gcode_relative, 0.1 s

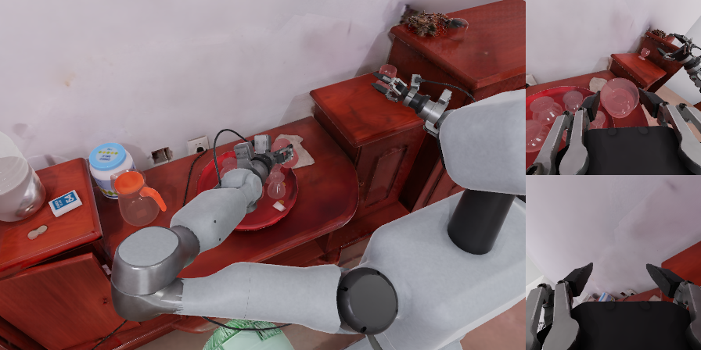R 646 -321 323, 85 50 15, 40 -43 -81, 93. L 546 71 251, 60 -69 -41, -58 -73 38, 66. Camera -151 453 1053, 59 -27 -76, -42 -91 0

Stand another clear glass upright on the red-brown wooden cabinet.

T1 G91 G1 X-7.7 Y22.3 Z7.2 A6.7 B-1.8 C1.4 S93.5
T2 G91 G1 X8.7 Y-14.7 Z10.1 A-6.4 B0.5 C-0.1 S49.1
